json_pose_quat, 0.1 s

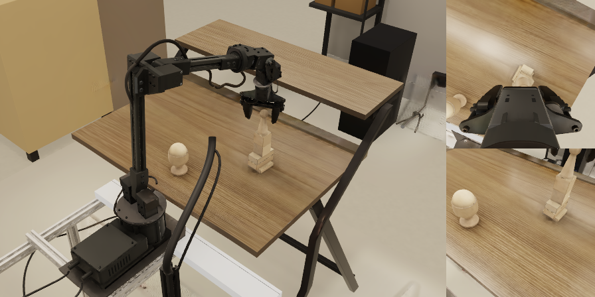R 336 -47 151, 17 10 -98, 40 -91 -2, 49. Camera -478 -615 792, 61 52 -60, 64 -77 0
{"arm": {"position": [0.336, -0.047, 0.151], "rotation": [0.030, -0.974, -0.205, -0.094], "gripper": 0.049}}

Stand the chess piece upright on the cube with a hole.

{"arm": {"position": [0.331, -0.050, 0.191], "rotation": [0.022, -0.973, -0.205, -0.105], "gripper": 0.051}}
